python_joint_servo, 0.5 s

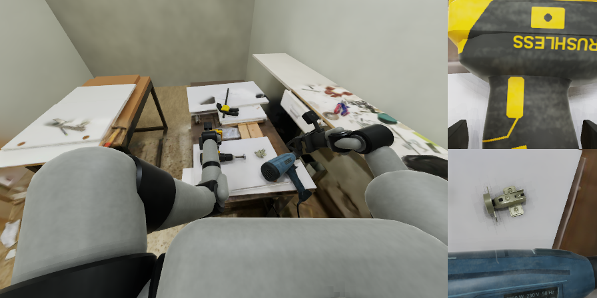R joints 13 49 24 -143 40 69 -22, 498 -251 242, 63 33 -70, 47 -88 1, 89. L joints -6 -25 12 -79 -24 48 0, 656 140 63, 63 8 -77, 12 -99 -1, 61. Torso joints 633. Base. Camera 66 59 659, 68 -1 -73, 0 -100 1
right.servo_j([0.225, 0.860, 0.416, -2.502, 0.699, 1.201, -0.384])
right.gripper.move(0.089)
left.servo_j([-0.104, -0.429, 0.204, -1.375, -0.416, 0.845, 0.007])
left.gripper.move(0.061)
torso.move(0.633)
base.move(0.000, 0.000, 0.000)

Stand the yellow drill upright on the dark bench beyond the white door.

left.servo_j([-0.067, -0.350, 0.037, -1.540, -0.478, 1.124, -0.059])
left.gripper.move(0.020)
